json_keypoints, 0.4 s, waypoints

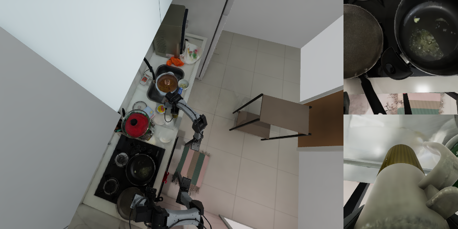R 286 -400 174, 0 0 -100, 15 -99 0, 61. L 282 270 315, 47 -1 -88, -2 -100 1, 98. Camera 203 -42 1222, 9 -28 -95, -95 -31 0
{"right": {"points": [285.7, -400.2, 294.4, 279.5, -360.5, 174.4, 291.8, -440.4, 174.5]}, "left": {"points": [225.3, 271.7, 420.2, 281.3, 211.0, 315.0, 283.2, 329.2, 314.2]}}

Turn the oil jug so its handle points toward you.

{"right": {"points": [289.1, -372.9, 296.2, 306.3, -343.8, 176.5, 273.4, -400.2, 175.9]}, "left": {"points": [225.2, 271.7, 420.2, 281.2, 210.9, 315.1, 283.2, 329.1, 314.2]}}
